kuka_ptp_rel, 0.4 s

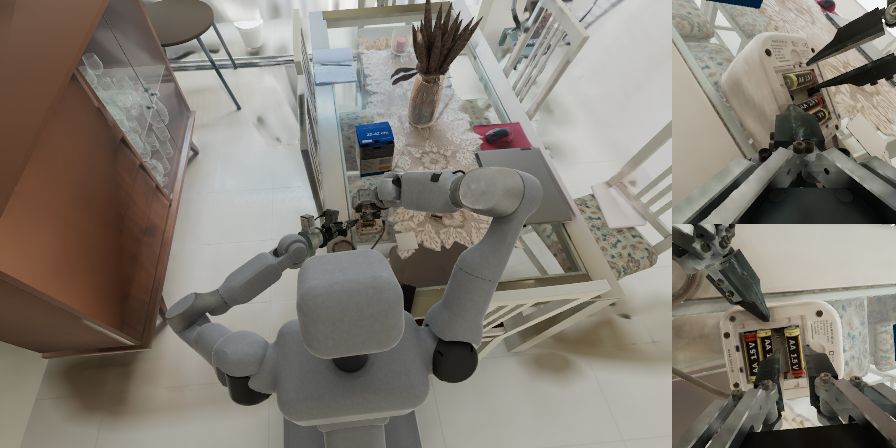R joints -100 -71 50 104 80 -14 -18, 544 -126 79, 37 17 -92, 93 0 37, 20. L joints 16 -52 34 -107 -87 20 -17, 530 -92 55, 53 -76 -38, -59 -65 47, 0. Camera -155 23 1143, 53 -3 -85, -9 -100 -3

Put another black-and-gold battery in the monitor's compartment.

R: PTP_REL {A1 0.06, A2 -0.13, A3 -0.13, A4 -0.05, A5 -0.28, A6 0.10, A7 -0.06}
R: GRIP(19.3)
